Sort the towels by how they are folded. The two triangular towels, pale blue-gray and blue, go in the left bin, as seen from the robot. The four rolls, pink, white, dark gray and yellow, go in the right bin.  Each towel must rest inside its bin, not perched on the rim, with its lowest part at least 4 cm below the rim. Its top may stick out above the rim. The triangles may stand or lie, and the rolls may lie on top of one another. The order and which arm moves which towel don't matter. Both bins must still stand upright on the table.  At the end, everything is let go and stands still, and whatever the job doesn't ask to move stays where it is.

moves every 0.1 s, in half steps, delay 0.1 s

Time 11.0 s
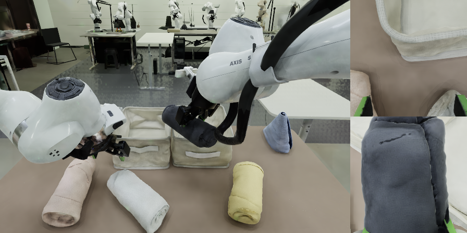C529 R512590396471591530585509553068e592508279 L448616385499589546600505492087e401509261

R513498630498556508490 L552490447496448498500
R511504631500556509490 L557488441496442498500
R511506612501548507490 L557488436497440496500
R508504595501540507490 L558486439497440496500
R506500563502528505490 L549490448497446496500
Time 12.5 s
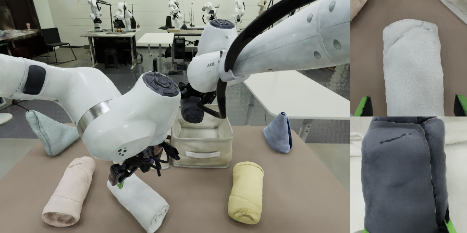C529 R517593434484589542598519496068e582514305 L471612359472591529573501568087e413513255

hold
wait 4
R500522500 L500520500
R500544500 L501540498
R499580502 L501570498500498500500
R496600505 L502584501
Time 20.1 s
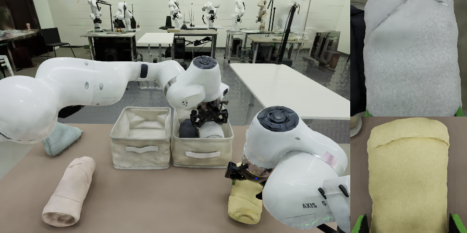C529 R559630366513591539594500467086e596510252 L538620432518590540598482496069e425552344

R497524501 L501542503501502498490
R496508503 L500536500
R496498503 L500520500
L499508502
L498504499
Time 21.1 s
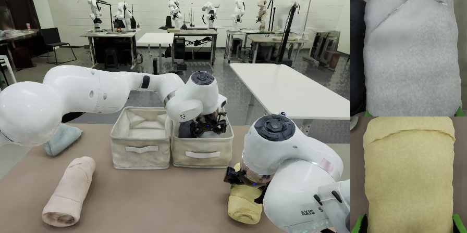C529 R558633366513591539594500467086e593510256 L538629433519590540598482495069e425555345

R500500500500500500460 L500502500500500500518
R500500500500500500460 L500502500500500500518
R500498500500500500460 L500502500500500500518
R501500498500502500460 L500500500500500500513
R504502497500500500460 L497478496
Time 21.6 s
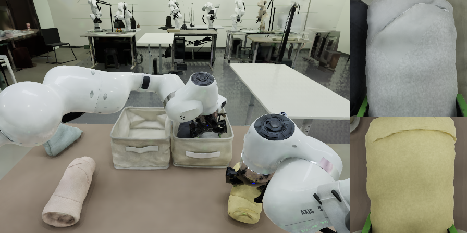C529 R558633367513591539594501467069e594510256 L538630432519590540598482495085e424554345

R501502498500500500460 L494456488
R501486498500500500460 L486416473
R501470498 L480394462
R500430500 L470380455
R497402501 L464382450
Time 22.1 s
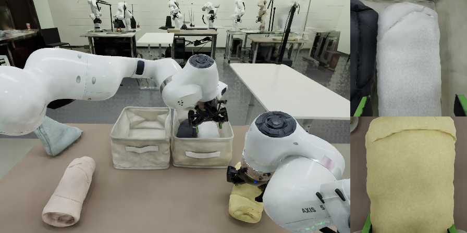C529 R558630366513591539594500467069e596511252 L536612428519589541598481495087e420543340

R497378501 L439400442496500503500
R498372499 L420414435
R499366502 L395450432497500505500
R497366501 L384474432497500505500
R491386514498498499490e513502500 L378506435497498505500
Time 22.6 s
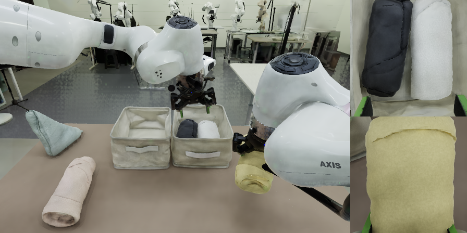C529 R559599366514591539594500467069e605516239 L516591413516590540599484496087e407522323

R489406528498496499490 L381518439497500505500
R479452568497492496490 L394522443
R485484555499494497490 L432514461499500502500
R479502572499492497490 L424512459500498504500
R475500590502488496490 L402522451496500505500
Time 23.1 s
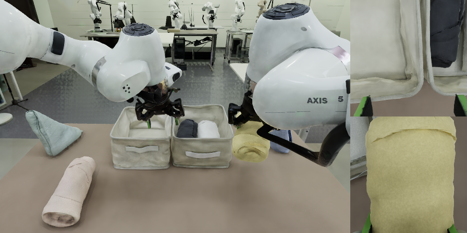C529 R555585376514592538596498471069e602512249 L490595401511592539599489498087e408509287

R465502625501486494490 L377526446498498504500
R463518638497486492490 L384528441498500504500
R462512630499484493490 L389528440498500504500
R464502622501484494490 L384524445498500504500
R465506625501484494490 L385524443500500504500
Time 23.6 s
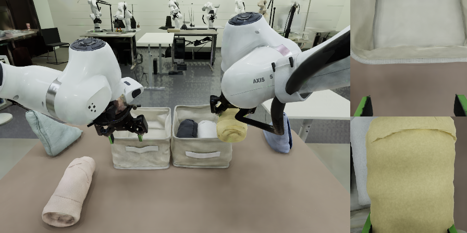C529 R547589406514591539598492484069e593508277 L459602388505593536600494500087e410511260

R467510621501486494490 L389526440498500504500
R468508613501488494490 L385526443498500504500
R476498579502490496490 L391524446498500504500
R483496554501494498490 L398522449498500504500
R493492523 L429514462
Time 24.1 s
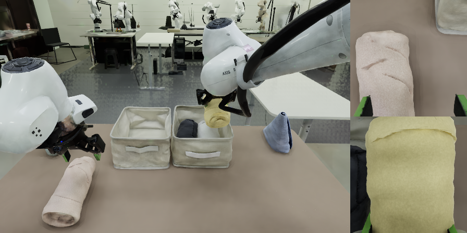C529 R540593431514591540599487495069e585512301 L429610374500594535600499503087e404517241

R498490510 L452510475499502502500
R499492502 L485502489
R499492502 L498498495
R500494500 L505494498
L504496500
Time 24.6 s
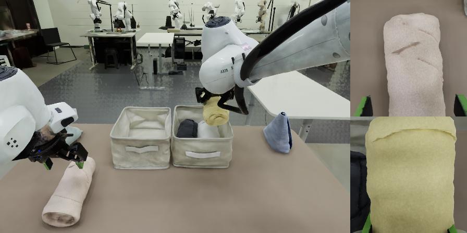C529 R540592433514590541599487496069e585513303 L420612370498594534600501502087e402521234

L503496499
L503498499
hold
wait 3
R500518500 L500518500
R500534500 L501538498
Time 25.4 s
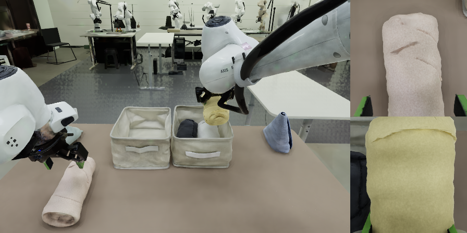C529 R540592433514590541599487496069e585513303 L420612369499594534600501502087e402521235

R499564502 L503572499498498499500
R499578506 L505588498
R500570504 L504574500
R500550504 L504552502
R501532503 L504534502
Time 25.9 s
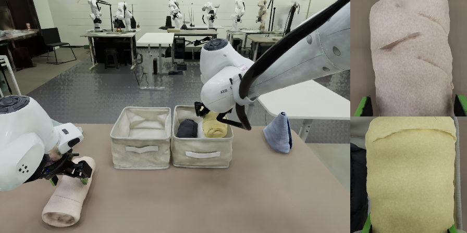C529 R540608433514591540599487496069e584514307 L420628369499594533600501502087e402515244

R499530502 L503536499498500499500
R499520502 L502522501
R499508502 L501506503
hold
hold
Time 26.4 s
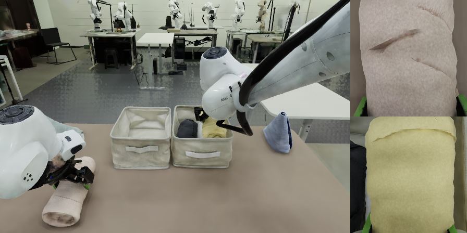C529 R540612433514590540599487496069e583515308 L421633369499595532600500502087e403513250

hold
hold
R500500500500498500514 L498502499500500500460
R500500500500498500511 L498500499500500500460
R500500500500500500511 L500500500500500500460
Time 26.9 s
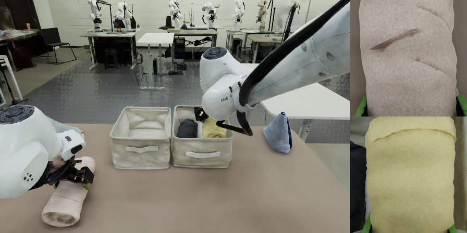C529 R540612433514590541599487496072e583515308 L421633369499595532600500502081e403513250

R500500500500500500505 L500500500500500500460
R499482493 L498504499499500502460
R499466488 L498504499500500500460
R517432477 L498488499500500500460
R534418470500504500500 L498470499
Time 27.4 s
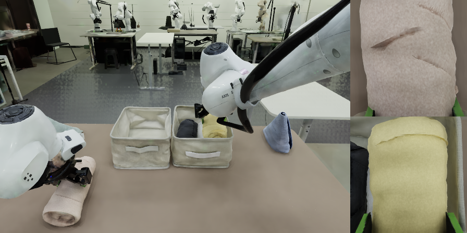C529 R540607432514590541599487496079e585514305 L421633369499595533600500502069e403514248

R571418467504506502500 L501430498
R592430469504506502500 L505396503e504544413
R611450475505508503500 L511374505e507546421
R612456483506508501500 L513368510
R612464483506508501500 L533372524
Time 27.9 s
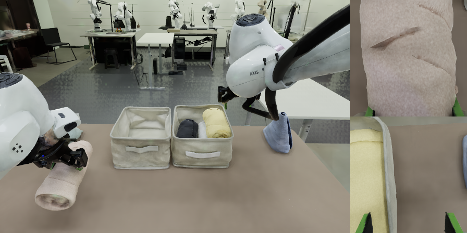C529 R562588426516588544599487489079e591508288 L422612369499594533600500502069e403520236

R614466483508508502500 L546378533
R619470483508506502500 L572404550500502500490
R617476483508506502500 L584422560
R606492486506508501500 L600450570499500497490
R594506489506506501500 L604462574
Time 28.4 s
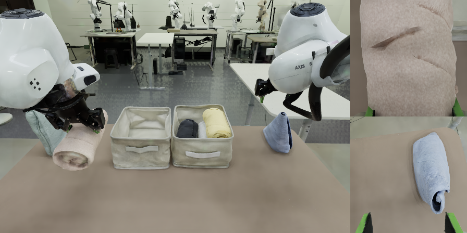C529 R593580421519585549597489480079e597507275 L438588380501595532600499501069e406517243

R552528494 L608478576501502498490
R523538498 L607484578
R500524500 L608490576
R501508503 L608490576503502499490e489482634
R503496504 L612494577e473490651
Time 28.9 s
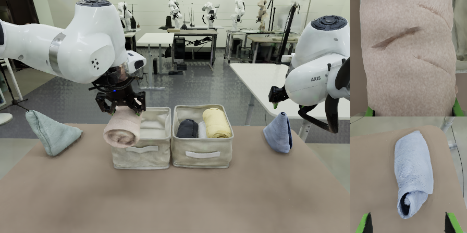C529 R603585420520584550597490478079e598507273 L466585398503595532600497499069e409510272

L608498580501502498490
L608500580
L609500578
L610508577503500499490
L609508574
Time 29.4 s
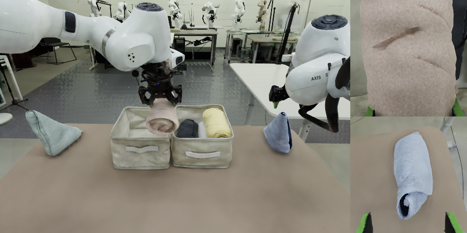C529 R603585420520584550597490478079e598507273 L494588417506595531600495497069e402516315

L596500572503500499490
L593500571
L570500553
L547496540
L517484519
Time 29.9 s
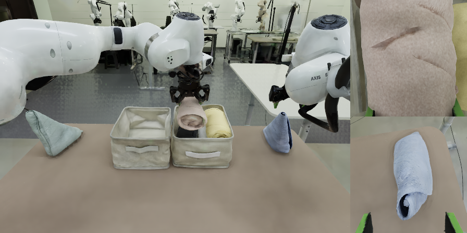C529 R603585420520584550597490478079e598507273 L517593432507595531600494496069e417537337

L502484510
L497492501
L499492502
L499490502
L499488502
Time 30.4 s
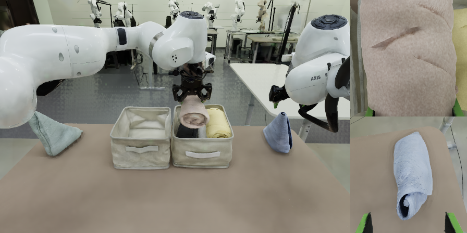C529 R603585420520584550597490478079e598507273 L518592433507595531600494496069e420540338

L499492502
hold
hold
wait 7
R503514504 L500518500
R505528509499500497500 L500536500
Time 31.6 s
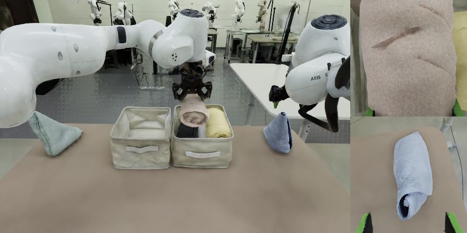C529 R603585420520584550597490478079e598507274 L518591433507594532600494496069e420539338

R508554520499498493500 L502566501
R510568525498496490500 L501580503
R510566525500496491500 L499570502
R510554520501498494500 L500552500
R507536514501498494500 L498532499
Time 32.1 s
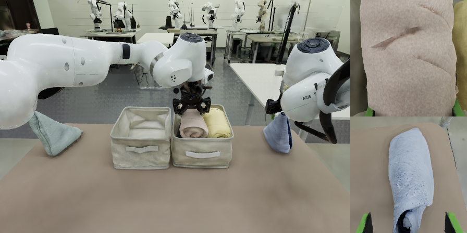C529 R606600425524584549597483481079e597508284 L519608434507595532600494496069e419541340

R504530511 L501528498
R504524511502498496500 L500518500
R504522511 L500506500
R502514505
R499504502
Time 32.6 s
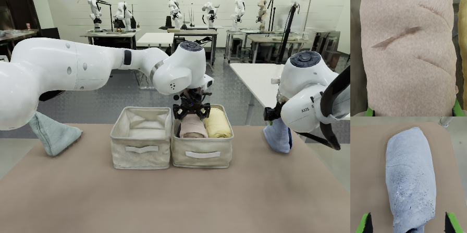C529 R607607428526583549596480483079e597508290 L519612434507594532600494496069e418542341

R500496500
hold
hold
hold
hold
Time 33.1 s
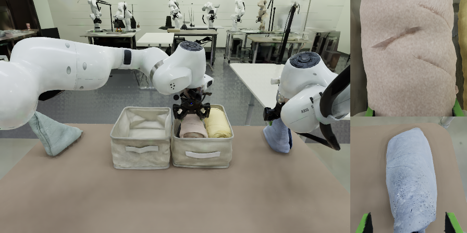C529 R607607428526583550596480483079e597509290 L519612434507594532600494496069e418542341

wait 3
R500500500498500499460 L500500500501500498514
R500500500498500499460 L500500500501500498512
R500498500500500500460 L498500499500500500512
R499498502500500500460 L500498500500500500507
R500500500500500500460 L498478495
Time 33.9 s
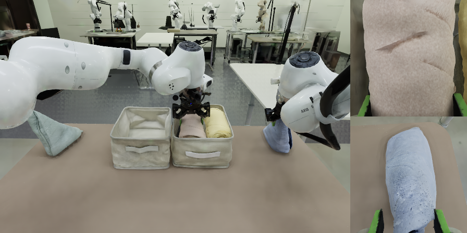C529 R607607428527583549596480483053e597508290 L518612434507594532600494496081e417541340

R500500500500500500460 L494460490
R500500500500500500461 L461432479
R500502500500500500470 L432420474502504501500
R500486500500500500472 L393434473504506502500
R500472500502498501472 L376456476504508500500
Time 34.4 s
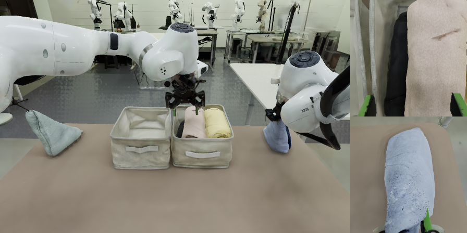C529 R607606428527583549596480483028e597508289 L509597430507594534600494495081e411531333

R494432499504498500472 L367482477504508500500
R490408498507498499490 L365488480505508498500
R469388496508498497490 L366490478507510499500e484434371
R451388496508498497490 L366490478507510499500e519446358
R423400494505498498490 L365490480507508499500
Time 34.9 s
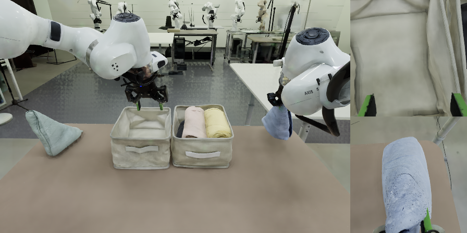C529 R603587427526580555597480483028e597507280 L475591426509592538599495487081e397513309

R411412491504498497490 L369490482504508500500
R396432490 L370490485505510498500
R389442491504498497490 L367490486505510498500
R384456492 L367490486508508497500
R382464492501498498490 L369492482507508499500
